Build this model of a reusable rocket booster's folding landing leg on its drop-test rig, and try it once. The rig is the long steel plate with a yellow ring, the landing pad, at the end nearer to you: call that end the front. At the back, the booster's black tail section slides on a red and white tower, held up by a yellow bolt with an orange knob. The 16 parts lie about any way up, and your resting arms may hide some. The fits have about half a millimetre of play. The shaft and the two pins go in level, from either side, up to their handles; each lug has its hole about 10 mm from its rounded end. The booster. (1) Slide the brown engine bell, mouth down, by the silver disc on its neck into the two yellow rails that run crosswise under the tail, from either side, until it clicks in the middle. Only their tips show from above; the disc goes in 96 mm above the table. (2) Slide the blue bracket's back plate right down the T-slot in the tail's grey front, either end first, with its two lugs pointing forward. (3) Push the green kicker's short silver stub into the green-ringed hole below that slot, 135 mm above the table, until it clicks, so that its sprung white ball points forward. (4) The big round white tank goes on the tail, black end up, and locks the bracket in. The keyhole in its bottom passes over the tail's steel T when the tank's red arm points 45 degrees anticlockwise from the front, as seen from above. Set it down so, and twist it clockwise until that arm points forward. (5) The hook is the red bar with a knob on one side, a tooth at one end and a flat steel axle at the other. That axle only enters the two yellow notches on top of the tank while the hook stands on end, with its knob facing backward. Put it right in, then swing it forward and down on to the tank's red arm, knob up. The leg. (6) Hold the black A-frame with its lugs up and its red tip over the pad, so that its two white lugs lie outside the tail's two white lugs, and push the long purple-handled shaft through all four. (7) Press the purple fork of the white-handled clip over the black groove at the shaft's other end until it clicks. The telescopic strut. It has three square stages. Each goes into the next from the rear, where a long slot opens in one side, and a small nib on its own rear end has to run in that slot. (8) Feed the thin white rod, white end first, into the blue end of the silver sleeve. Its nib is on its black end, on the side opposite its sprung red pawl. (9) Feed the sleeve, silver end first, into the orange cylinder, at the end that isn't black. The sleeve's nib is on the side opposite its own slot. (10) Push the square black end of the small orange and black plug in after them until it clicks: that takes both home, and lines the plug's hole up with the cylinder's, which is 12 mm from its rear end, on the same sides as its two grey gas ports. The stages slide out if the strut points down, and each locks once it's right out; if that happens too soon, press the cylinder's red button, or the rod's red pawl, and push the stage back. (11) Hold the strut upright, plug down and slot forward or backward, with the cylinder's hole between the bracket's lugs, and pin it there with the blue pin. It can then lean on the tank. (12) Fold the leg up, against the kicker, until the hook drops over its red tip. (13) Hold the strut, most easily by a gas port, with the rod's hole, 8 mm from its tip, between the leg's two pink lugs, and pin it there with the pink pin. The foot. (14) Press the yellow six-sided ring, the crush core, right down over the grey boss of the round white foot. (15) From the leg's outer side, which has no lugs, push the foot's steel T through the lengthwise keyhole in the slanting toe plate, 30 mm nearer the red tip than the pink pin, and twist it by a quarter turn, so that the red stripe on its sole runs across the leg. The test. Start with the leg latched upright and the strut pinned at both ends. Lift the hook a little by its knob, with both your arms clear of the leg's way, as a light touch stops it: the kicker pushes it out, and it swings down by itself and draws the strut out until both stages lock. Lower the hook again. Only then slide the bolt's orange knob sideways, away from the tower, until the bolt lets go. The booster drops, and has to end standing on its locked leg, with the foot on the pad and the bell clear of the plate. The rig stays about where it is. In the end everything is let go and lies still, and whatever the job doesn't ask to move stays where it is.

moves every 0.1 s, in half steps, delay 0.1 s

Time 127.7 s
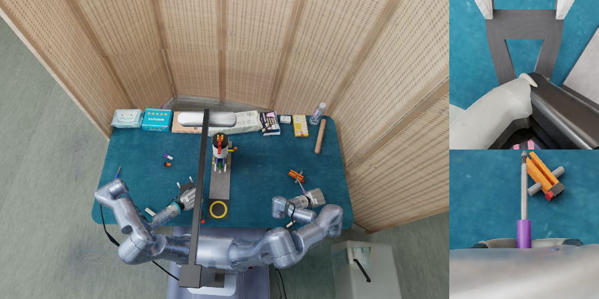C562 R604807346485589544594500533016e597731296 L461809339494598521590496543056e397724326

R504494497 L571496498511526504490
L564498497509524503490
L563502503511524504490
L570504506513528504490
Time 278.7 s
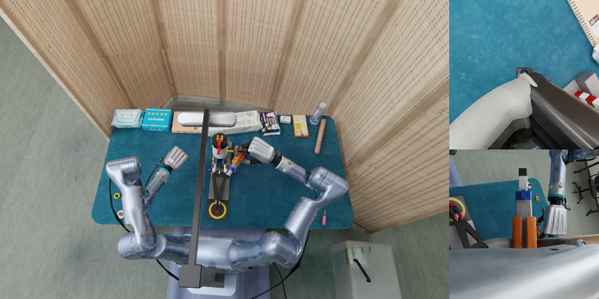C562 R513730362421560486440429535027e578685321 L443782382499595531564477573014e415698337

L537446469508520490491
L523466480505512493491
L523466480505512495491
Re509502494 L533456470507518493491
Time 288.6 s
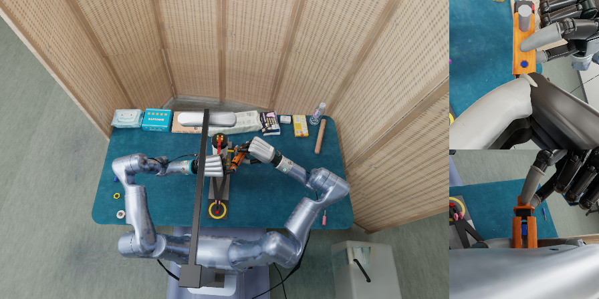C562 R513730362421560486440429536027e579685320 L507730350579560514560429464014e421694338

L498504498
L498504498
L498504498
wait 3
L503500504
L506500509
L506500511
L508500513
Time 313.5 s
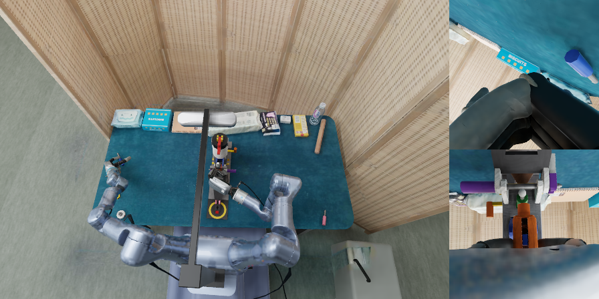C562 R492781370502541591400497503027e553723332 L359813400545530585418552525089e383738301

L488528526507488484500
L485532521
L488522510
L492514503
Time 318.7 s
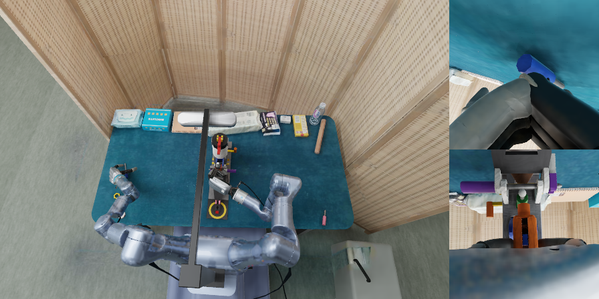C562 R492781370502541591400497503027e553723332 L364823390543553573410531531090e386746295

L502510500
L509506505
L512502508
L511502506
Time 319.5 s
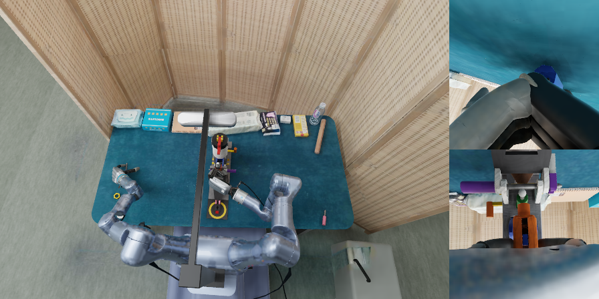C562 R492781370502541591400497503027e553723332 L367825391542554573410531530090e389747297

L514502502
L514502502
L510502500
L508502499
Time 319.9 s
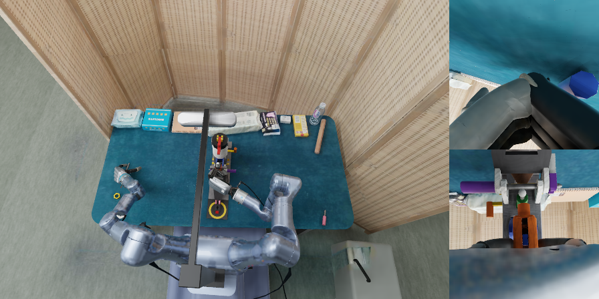C562 R492781370502541591400497503027e553723332 L369825392542553573410531530090e389748297

L500474498498500502500
L491446495499500504500
L474456480493500519500
L467484465489500530500
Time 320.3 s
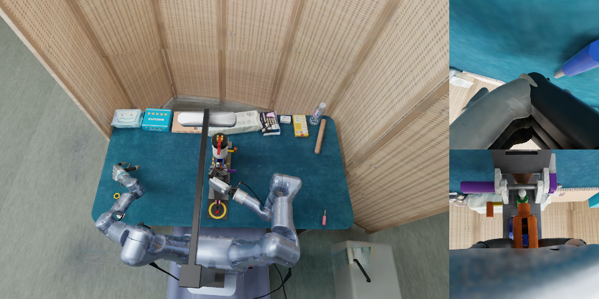C562 R492781370502541591400497503027e553723332 L367817391539558572408525530090e387746296

L466510455487500531460
L467520453486500525460
L470522459489500520464
L481512475494498511482
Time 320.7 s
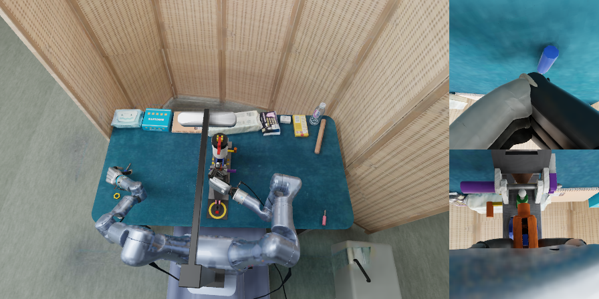C562 R492781370502541591400497503027e553723332 L361819383527570567405509530040e387746295

L486512476495498507494
L484510478495500509500
L484512476495500507500
L486510480497498507500
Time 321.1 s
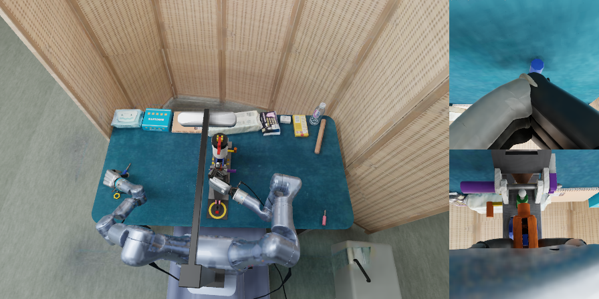C562 R492781370502541591400497503027e553723332 L359820380523573564405505530032e387747294

L487508484497498505500
L489508484497498505500e496496501
L487508484497500505500
L487506486495500505500
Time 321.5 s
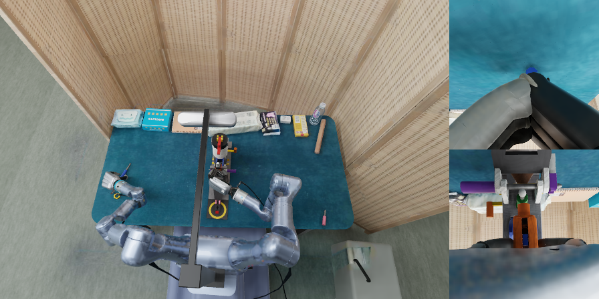C562 R492781370502541591400497503027e553723332 L357821377521574564404502529032e387747294

L492504489
L495502493
L495502495
L495502497
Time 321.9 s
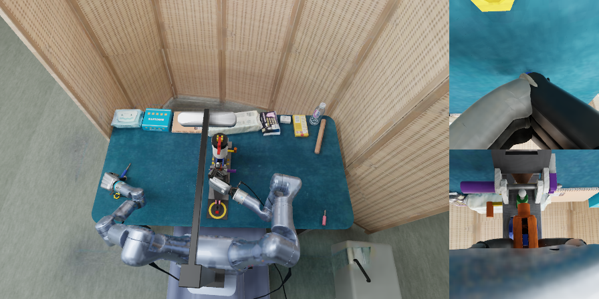C562 R492781370502541591400497503027e553723332 L356822376520575563404501529032e387747294

L497502496
L497502496
L499502496
hold
hold
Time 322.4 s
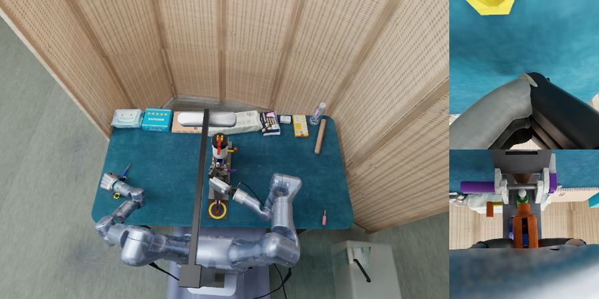C562 R492781370502541591400497503027e553723332 L355822376519576563404501529032e387747294

hold
L502510510500502502500
L501518518
L504520522500504500500
L503514518
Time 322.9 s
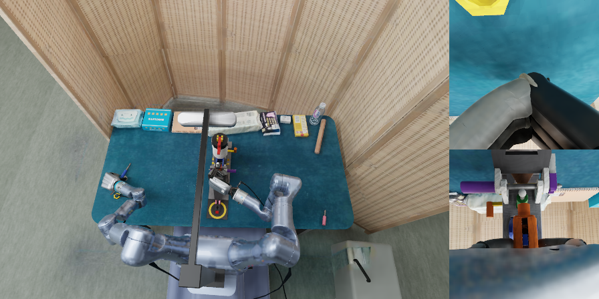C562 R492781370502541591400497503027e553723332 L356824378519576563404500529032e388748295

L502512514500504500500
L504508511
L502508510
L506510511
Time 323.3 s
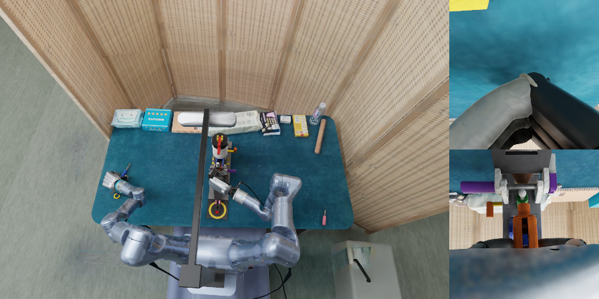C562 R492781370502541591400497503027e553723332 L356826380521576562405500531032e390749297

L506508511
L503506508
L501506506
L503504504500500500470
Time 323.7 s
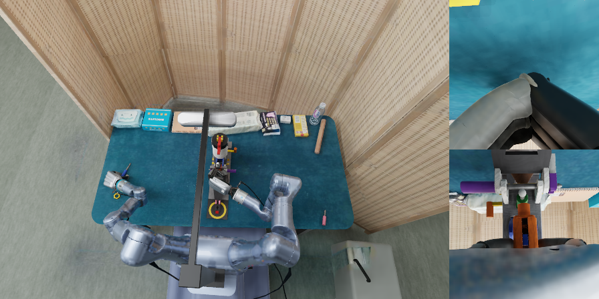C562 R492781370502541591400497503027e553723332 L356828381521576562405500531032e392750299

L503500504500500500470
L503498504500500500491
L503498504500500500491
L503500504500500500491
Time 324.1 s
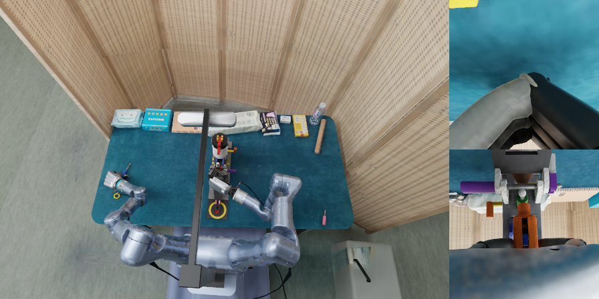C562 R492781370502541591400497503027e553723332 L356829381520576562405500531014e392750299

hold
hold
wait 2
L502472500500502502491
L502444500
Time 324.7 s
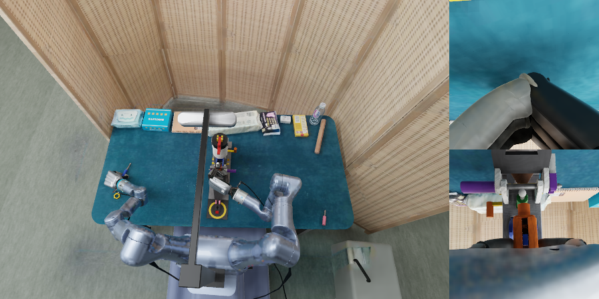C562 R492781370502541591400497503027e553723332 L357828381521576562405500531014e392749299

L536434496511514504491
L574440493517526507491
L587464485513526504491
L575472489511522504491
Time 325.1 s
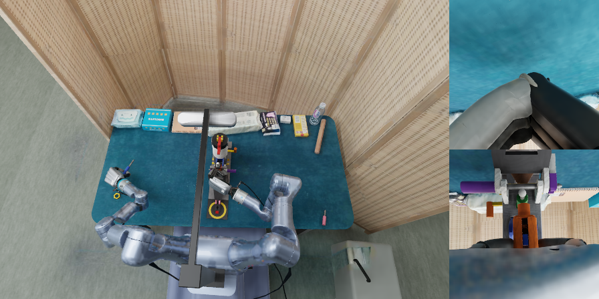C562 R492781370502541591400497503027e553723332 L365815381525572565410493542014e386747292

L567478490511520506491
L569482490509518505491
L571486488509518505491
L569482490511518506491
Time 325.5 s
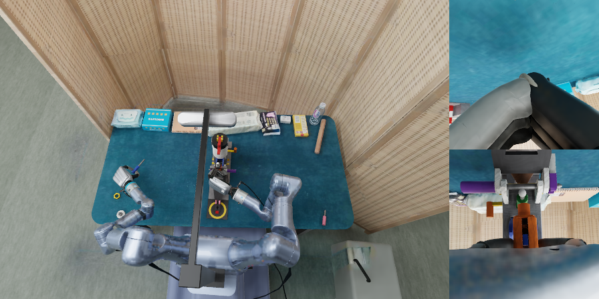C562 R492781370502541591400497503027e553723332 L382809380532567567418484555014e386748287

L567486490509518505491
L568484492509520505491
L570484492509520506491
L569488490509518506491
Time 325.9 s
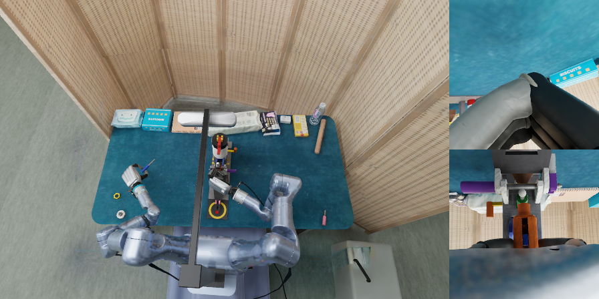C562 R492781370502541591400497503027e553723332 L396805379538563567428475565014e387750285

L570488492509520505491
L568486492509520506491
L568484494511520506491
L568486496511520506491
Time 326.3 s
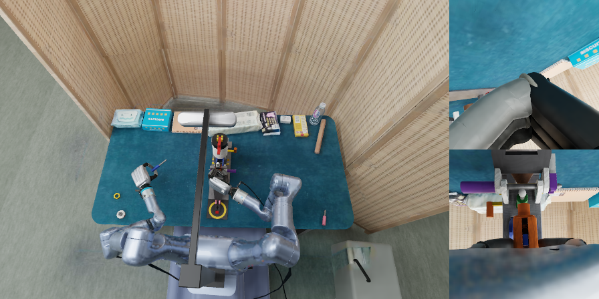C562 R492781370502541591400497503027e553723332 L408801379544560566437468571014e389752285

L564486497511520506491
L566486496511522506491
L569486498512522508491
L563488499509520506491e510502525
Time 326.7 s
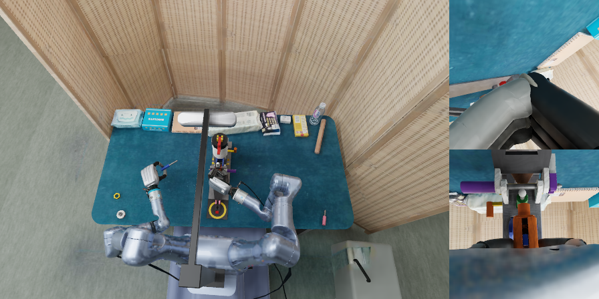C562 R492781370502541591400497503027e553723332 L422797379552556565450458576014e391754286

L561486499511522506491e509500527
L565482501514524510491
L555488500512520508491
L557488500511520506491
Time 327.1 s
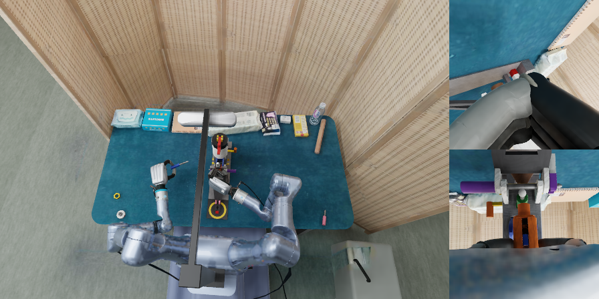C562 R492781370502541591400497503027e553723332 L435794379559553561465449579014e393754291

L561484501514524510491
L549488502511520506491
L547488504512520508491
L560484504514526510491
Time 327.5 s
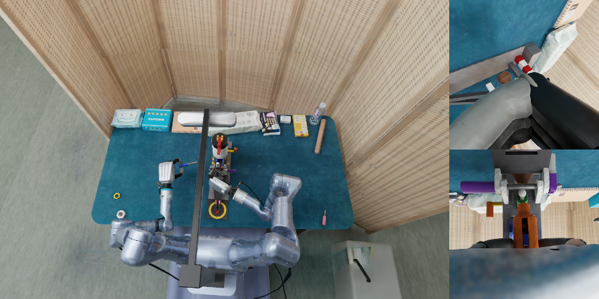C562 R492781370502541591400497503027e553723332 L446790380565551557479441578014e395754295

L545490502509520506491
L533496502510518508491
L537490504512520508491
L535492504512518508491
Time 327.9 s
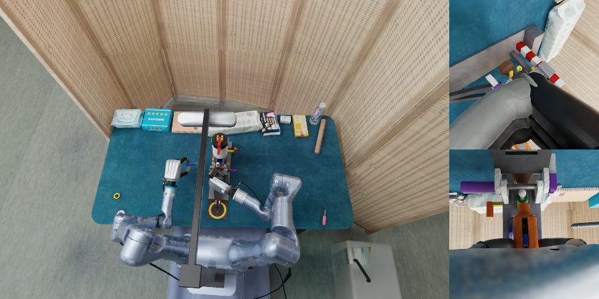C562 R492781370502541591400497503027e553723332 L456787380571550551493434574014e397754300

L529498501507512505491
L526500499503506504491e511498518
L524500498502506502491e511498516
L522498496
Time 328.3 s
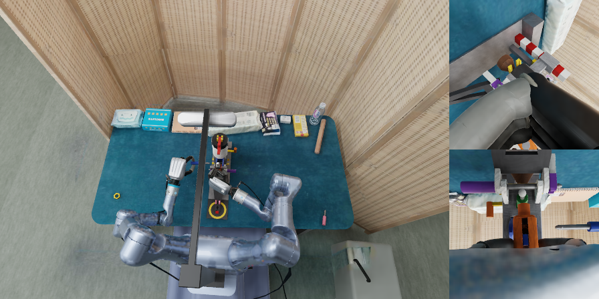C562 R492781370502541591400497503027e553723332 L462786381573550548501430572014e399753303

L516500497
L516500497500502502491
L516500499502504502491
L516500499
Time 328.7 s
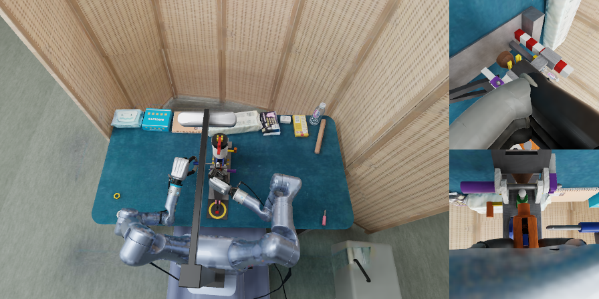C562 R492781370502541591400497503027e553723332 L465786381573550547503429571014e401754304

L510500498
L504500499
hold
hold
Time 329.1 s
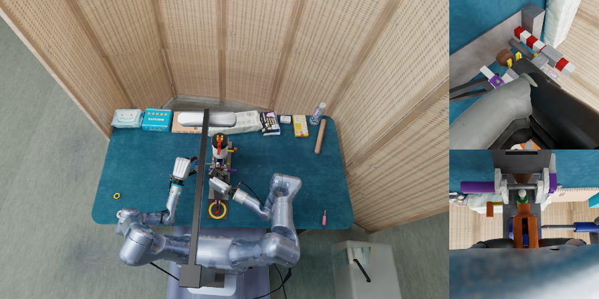C562 R492781370502541591400497503027e553723332 L466786381573550546504429570014e402754305

hold
R501500506
R502502512
R500500514
R500500512
R500498510
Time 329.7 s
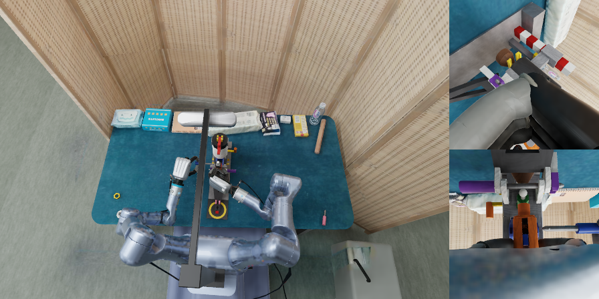C562 R492781372502542591400497503027e553722332 L466786381573550546504429570014e402754305

R500498512
R500498512
R499498508
R499498508
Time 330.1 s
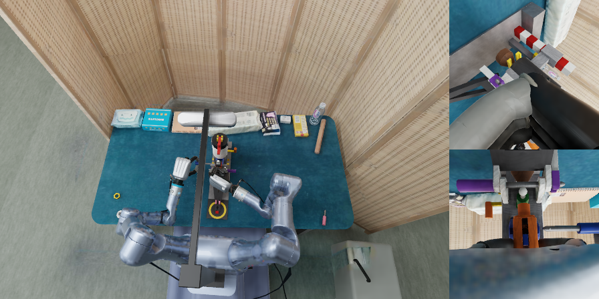C562 R492781373501542591400497503027e553722332 L466786381573550546504429570014e402754305

R499498506
R499498506
R499498506
R499498506
R499498506
R499498506
R501498506
R501496506
R499498506
R499498506
R499498506
R500496500
R499496494
R498498490
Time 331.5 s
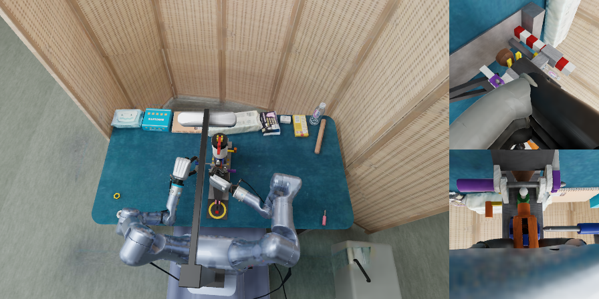C562 R492781373502541591400498503027e553722332 L466786381573550546504429570014e402754305

R499500492
hold
hold
hold
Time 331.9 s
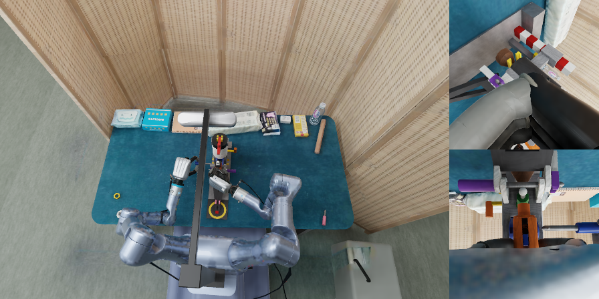C562 R492781372502541591400497503027e553722332 L466786381573550546504429570014e402754305

R498500500
hold
R499500504
R499500508
R500498512
R500498512
R499498508
R499498508
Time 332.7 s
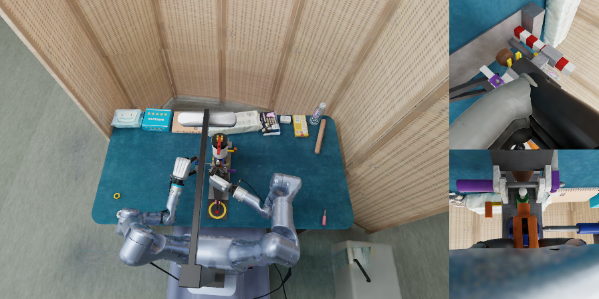C562 R492781373501542591400497503027e553722332 L466786381573550546504429570014e402754305

R499498508
R499498506
R499498506
R499498506
R499498506
R499498506
R499498506
R499498506
R499498506
R499498506
R499498506
R500498500
R499496494
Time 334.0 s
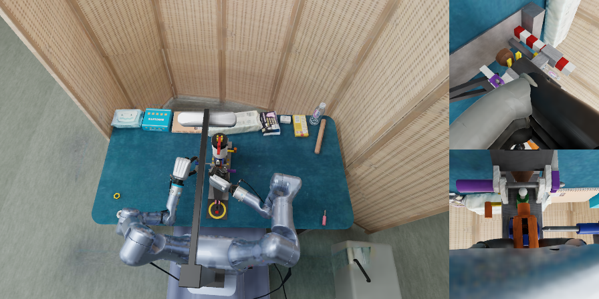C562 R492781373501542591400497503027e553722332 L466786381573550546504429570014e402754305

R498498490
R499500494
hold
hold
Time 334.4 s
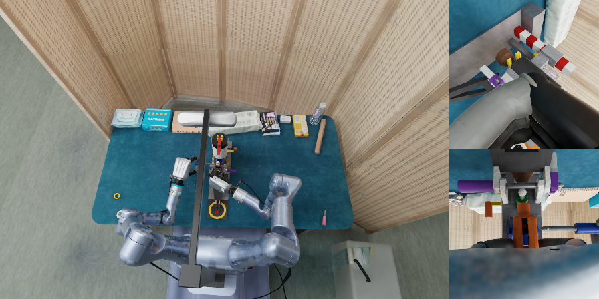C562 R491781372502541591400497503027e553722332 L466786381573550546504429570014e402754305

hold
R504498501
R506500501
R505500505
R504500510
R502500512
R500500510
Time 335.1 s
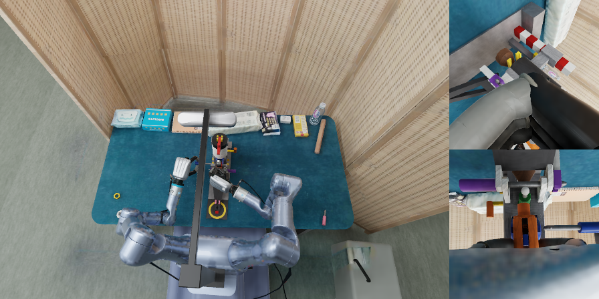C562 R492781373502542591400497503027e554722332 L466786381573550546504429570014e402754305

R501500508
R501498506
R501498506
R501498504
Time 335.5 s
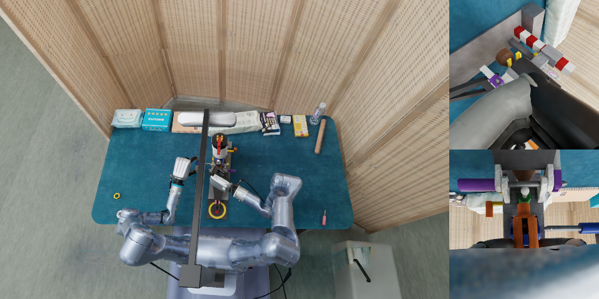C562 R492781373501542591400497503027e554722332 L466786381573550546504429570014e402754305

R501498504
R501498504
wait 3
R501500506
R502500510
R502500512
R502500514
R502502514
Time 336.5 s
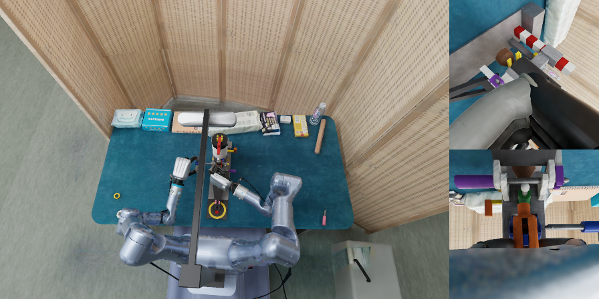C562 R492781375501542591400497503027e554721332 L466786381573550546504429570014e402754305

R502502514
R501502508
R501502504
hold
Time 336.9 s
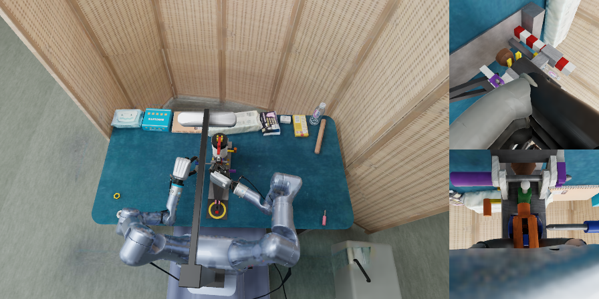C562 R492781377501541591400497503027e553721332 L466786381573550546504429570014e402754305

hold
L504500497500502500490
L508500497500504498490
L510500498
L510502498
L512502498
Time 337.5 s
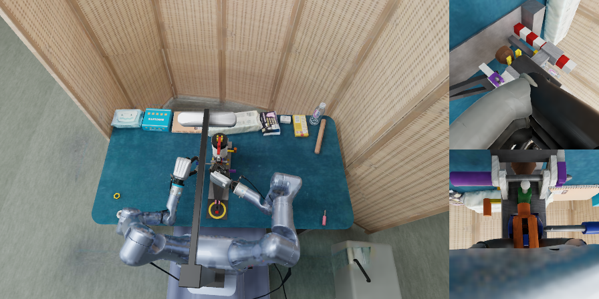C562 R492781377501541591400497503027e553721332 L468786380575549545504429570014e402754305

L510500500
L506500501
hold
hold
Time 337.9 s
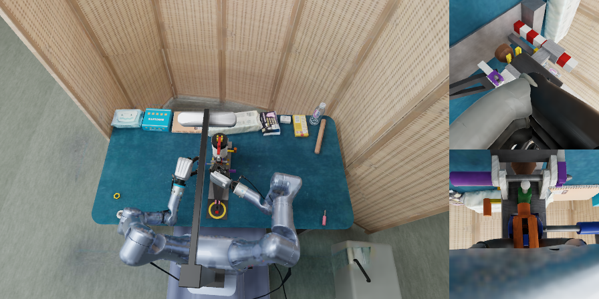C562 R492781377501541591400497503027e553721332 L469786380575549545504429570014e403754305

hold
L504502499
L508502499
L510502498
L510502500
L506502499
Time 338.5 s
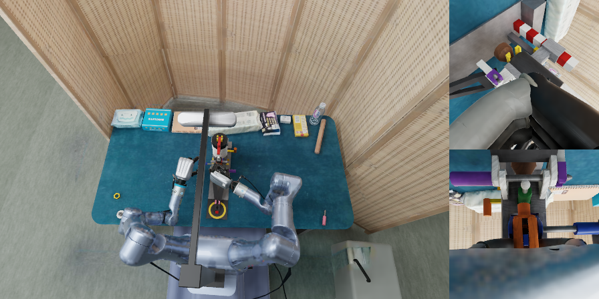C562 R492781377502541591400497503027e553721332 L470786380575549545504429570014e404755305

hold
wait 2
L512502500
L520502499
L528500497
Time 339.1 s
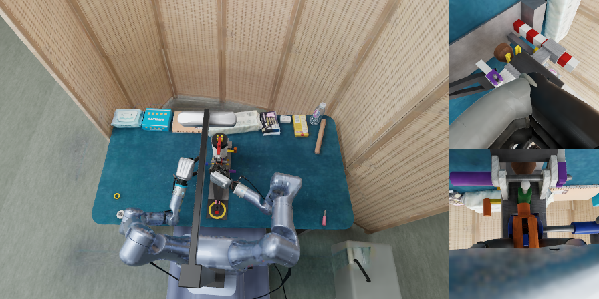C562 R492781377502541591400497503027e553721332 L471786380574549546504429570014e405755306

L532498494
L524498498
L520498499
L518498499
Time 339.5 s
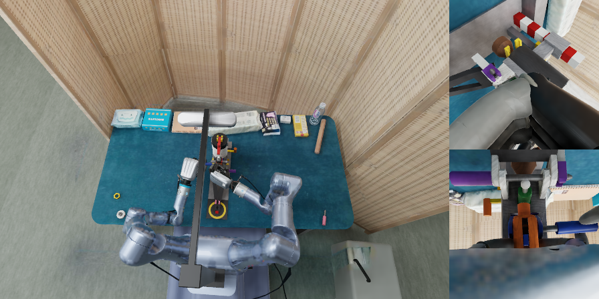C562 R493781378502541591400497503027e553721332 L476787380574549545504429570014e408757306

L518498499
L522498496e513498516
L526498495e515496516
R497500496 L527496493500506500490
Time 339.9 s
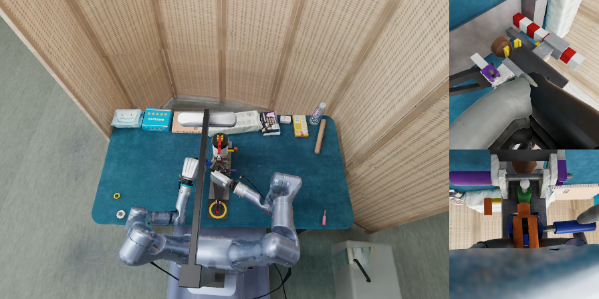C562 R493781378502541591400497504027e553721332 L477787381573550547503429571014e409757307

R497502494 L525498492500506500490
R495502495 L523498490500508498490
R495500495 L523498490500508498490
R495500495 L523498490500508498490
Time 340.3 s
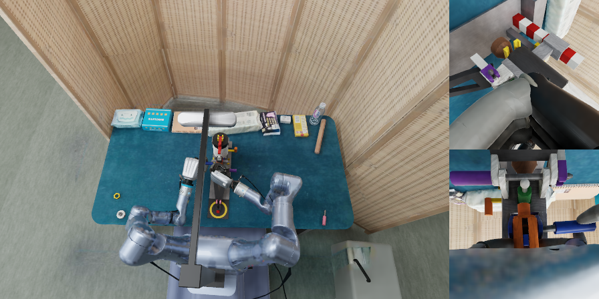C562 R493781378503541591400497504027e554721332 L477787381573550547503429570014e410757308

R495502495 L523498490500508500490
R495502495 L523498490500506500490
R495500495 L523498490500506500490
R495500497 L523498490500508498490
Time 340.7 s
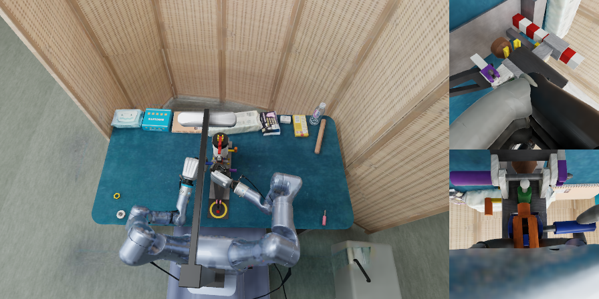C562 R493781378503541591400497504027e554721332 L477787381573550547503429570014e410757308

R495500497 L523498490500508498490
R495500497 L523498490500508498490
R495500497 L523498490500508498490
R495500497 L523498490500506500490
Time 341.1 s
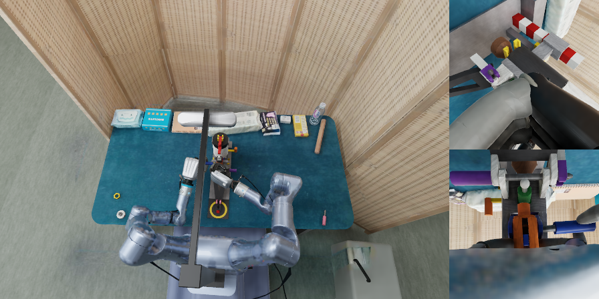C562 R493781378503541591400497504027e554721332 L477787381573549547503429570014e410757308

R495500497 L523498490500506500490
R495500497 L523498490500508498490
R495500497 L523498490500508498490
R495500497 L523498490500508498490
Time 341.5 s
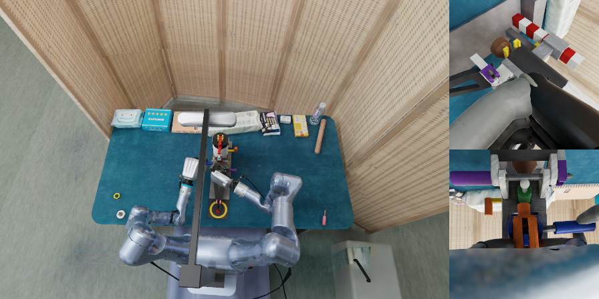C562 R493781378503541591400497504027e554721332 L477787381573550547503429570014e411757308

R495500497 L523498490500506498490
R497500496 L521500490510506498490
R495500497 L518502489520508499490
R495500497 L517500491514508502490
